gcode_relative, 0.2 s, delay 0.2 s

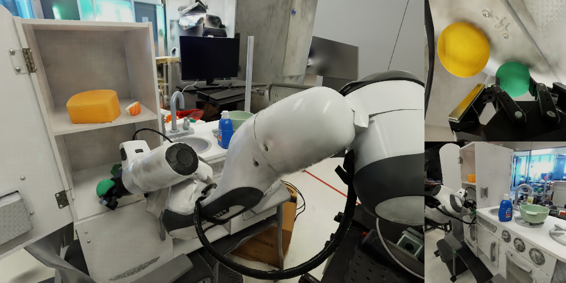R 881 310 211, 84 15 -53, -41 80 -43, 51. Camera 273 515 606, 63 -67 -40, -73 -69 0

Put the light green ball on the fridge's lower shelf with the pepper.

G91 G1 X0.0 Y0.0 Z0.0 A0.0 B0.0 C0.0 S11.9
